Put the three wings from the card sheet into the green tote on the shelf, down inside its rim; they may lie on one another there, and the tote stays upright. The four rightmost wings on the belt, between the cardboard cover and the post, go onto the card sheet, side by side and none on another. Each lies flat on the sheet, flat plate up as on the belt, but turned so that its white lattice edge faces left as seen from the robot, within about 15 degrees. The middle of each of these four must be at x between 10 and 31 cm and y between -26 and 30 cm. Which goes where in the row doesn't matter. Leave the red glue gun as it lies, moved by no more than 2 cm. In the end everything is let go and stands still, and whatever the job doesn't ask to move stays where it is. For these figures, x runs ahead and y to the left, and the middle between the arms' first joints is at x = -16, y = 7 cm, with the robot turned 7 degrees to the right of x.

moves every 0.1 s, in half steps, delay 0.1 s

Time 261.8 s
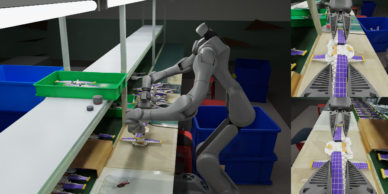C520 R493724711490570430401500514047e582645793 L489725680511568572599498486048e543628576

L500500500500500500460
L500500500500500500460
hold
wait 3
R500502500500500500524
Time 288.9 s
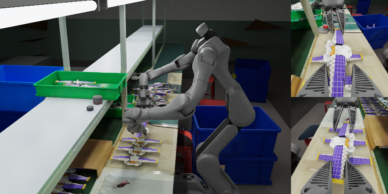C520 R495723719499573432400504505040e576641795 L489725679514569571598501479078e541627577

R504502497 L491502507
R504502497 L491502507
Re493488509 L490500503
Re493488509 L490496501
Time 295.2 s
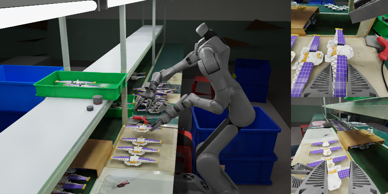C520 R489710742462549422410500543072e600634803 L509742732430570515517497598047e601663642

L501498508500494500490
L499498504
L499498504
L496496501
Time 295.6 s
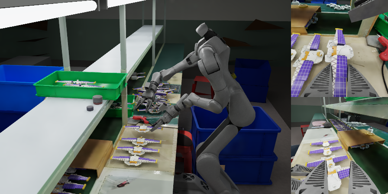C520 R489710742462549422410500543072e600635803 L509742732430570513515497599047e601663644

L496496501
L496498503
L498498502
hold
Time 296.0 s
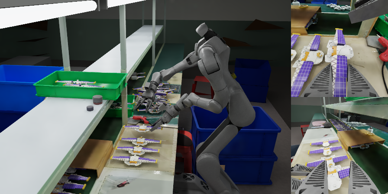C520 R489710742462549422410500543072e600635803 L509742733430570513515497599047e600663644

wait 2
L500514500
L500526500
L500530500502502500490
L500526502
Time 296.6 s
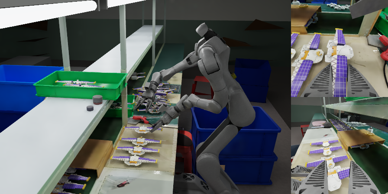C520 R489710742462549422410500543072e600635803 L509745733430570513515496599047e600663644

L500524500e506498503
L500520500502500500490e507498505
L505514503
L504514501
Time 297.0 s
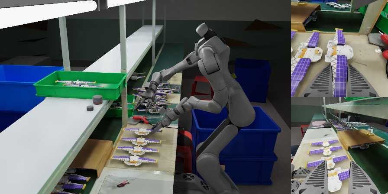C520 R489710742462549422410500543072e600635803 L509749733430570514515495599047e600663644

L502514500
L500514500
L498510502
L498504502
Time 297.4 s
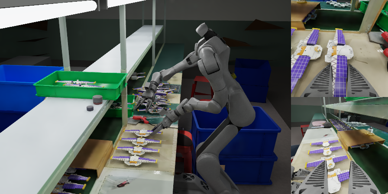C520 R489710742462549422410500543072e600635803 L509751732430570514515496599047e599663644

hold
hold
hold
L498500502502500500529
L498500500502500500529
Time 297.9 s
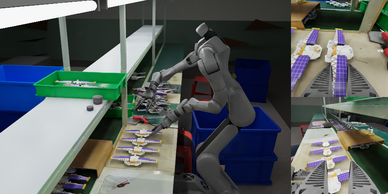C520 R489710742462549422410500543072e600635803 L509751733430570514515495599048e599663644

L500500500502500500527
L502502500500500500506
L504504497
L504504497
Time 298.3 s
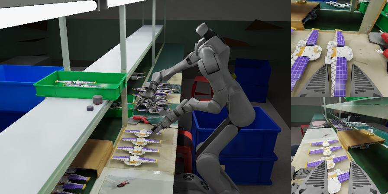C520 R489710742462549422410500543072e600635803 L509751733429569514515495599073e599663644

L502500500
Re500500500 Le493502495
L515460494
Re500500500 L509456493e514500482
Re500500500 L510482497e498504484
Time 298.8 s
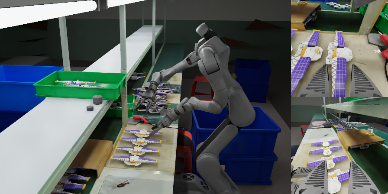C520 R489710742462549422410500543072e600635803 L510745732429569515515494599073e600664642

L517462492
Re500500500 L509456495e514500486
L516440486
Re500500500 L512462486e509500481
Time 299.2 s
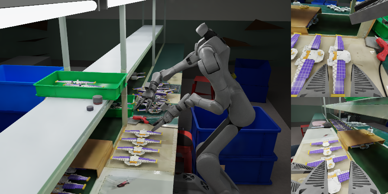C520 R489710742462549422410500543072e600635803 L512738731429569514515494599073e603663639

L514444482
L515422476
Re500500500 L512442484e514498482
L514444482
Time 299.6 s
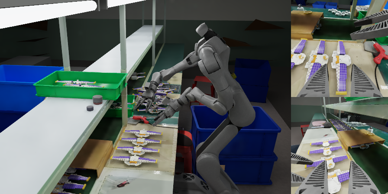C520 R489710742462549422410500543072e600635803 L514726727429569514514494599073e606663636

L508462487
L507482495
L506502499
L504500499
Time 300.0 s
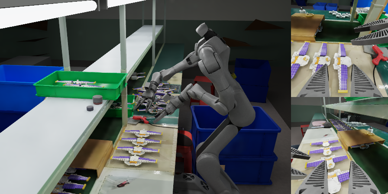C520 R489710742462549422410500543072e600635803 L515721726429569514515494599073e607663635

L504500501
L504500501
L504500501
hold
hold
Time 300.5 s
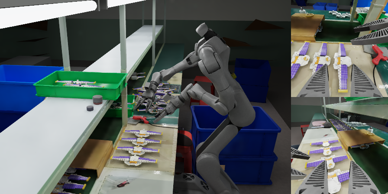C520 R489710742462549422410500543072e600635803 L515721726429569514515495599073e607663635

hold
hold
hold
hold
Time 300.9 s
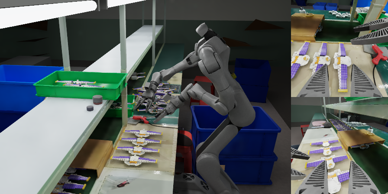C520 R489710742462549422410500543072e600635803 L515721726429569514515495599073e607663635

hold
hold
hold
hold
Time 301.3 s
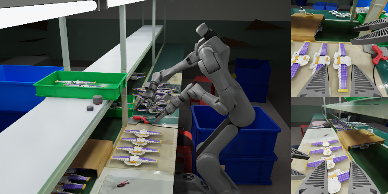C520 R489710742462549422410500543072e600635803 L515721726429569514515495599073e607663635

hold
hold
hold
hold
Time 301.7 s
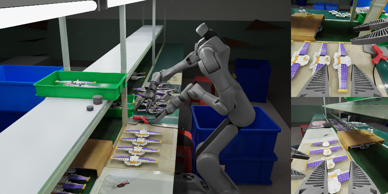C520 R489710742462549422410500543072e600635803 L515721726429569514515495599073e607663635

done
